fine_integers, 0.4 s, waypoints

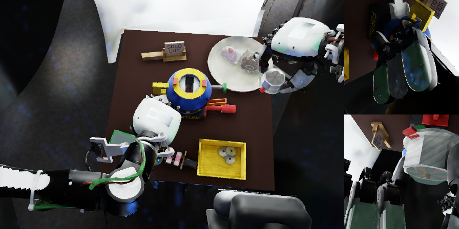R 453 -192 191, -49 52 -70, -74 -67 1, 44, tips 45 106 70, 47 37 75, 21 76 6, 35 74 -10, 48 73 -25. L 310 72 118, -4 -27 -96, 98 -19 2, 48, tips 31 -107 74, 31 -32 78, 20 -73 13, 36 -71 1, 49 -73 -16. Camera 131 19 767, 35 3 -94, 7 -100 0
45346,-19152,19142,-24218,10750,10189,4449,4482,10585,6963,4720,3688,7495,2147,7590,558,3468,7354,-1045,4815,7251,-2499,31021,7206,11801,22683,18663,-2998,4841,3054,-10713,7448,3111,-3246,7750,1993,-7306,1335,3577,-7148,129,4897,-7282,-1582

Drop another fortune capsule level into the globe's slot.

45353,-19176,19129,-24220,10758,10187,2358,4482,10597,6962,4720,3686,7496,2146,7590,557,3465,7354,-1048,4815,7252,-2499,27892,9334,5635,23294,18295,-3078,5622,3052,-10728,7450,3110,-3238,7751,1995,-7306,1337,3578,-7148,131,4897,-7282,-1582
